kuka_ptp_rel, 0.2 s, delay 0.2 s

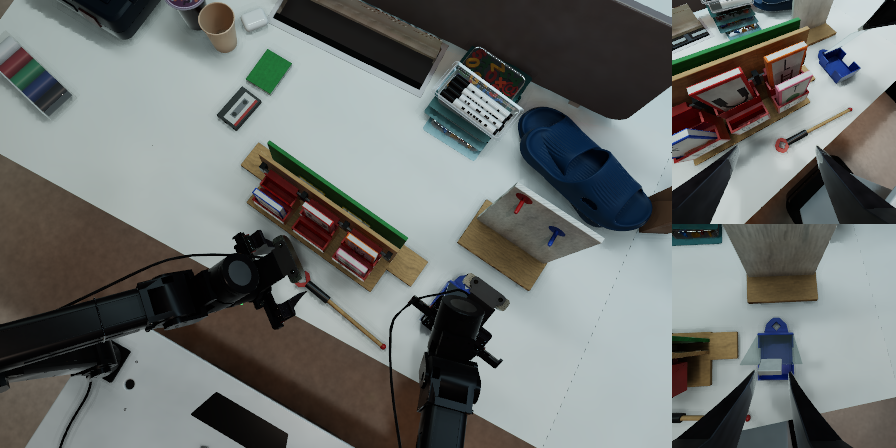R joints 14 89 71 -42 13 20, 387 -242 133, 50 -9 -86, -16 -99 1, 35. L joints -41 79 56 -20 -4 -1, 309 54 142, 57 -42 -71, -60 -80 0, 84. Camera 248 -73 1126, 17 10 -98, 48 -87 0

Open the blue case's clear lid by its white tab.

R: PTP_REL {A1 1.70, A2 -3.87, A3 -9.30, A4 13.36, A5 3.91, A6 -1.13}
R: GRIP(35.5)
L: GRIP(85.4)
